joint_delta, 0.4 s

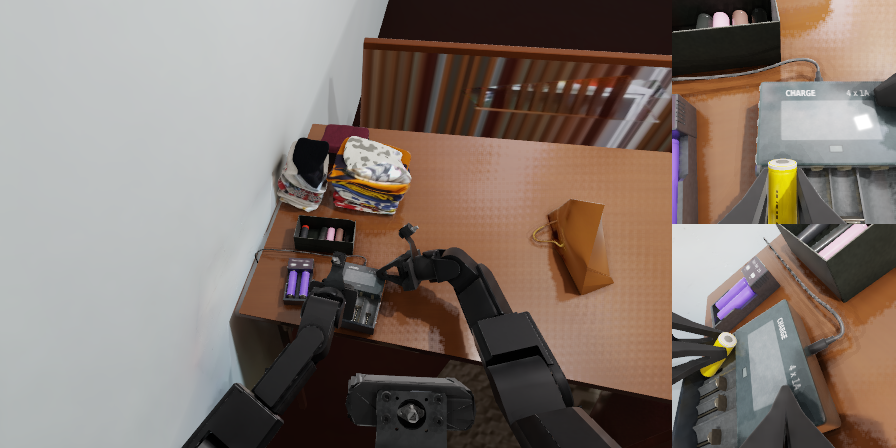R joints -39 7 18 -38 -53 56 56, 530 -27 44, 11 88 -46, 76 -38 -53, 0. L joints 16 -9 -35 92 13 22 -52, 484 69 46, 72 -17 -67, -23 -97 0, 17. Camera 0 48 871, 63 4 -77, 5 -100 -1

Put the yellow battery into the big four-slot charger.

R512504503511506495501500 L512504492495500508412483
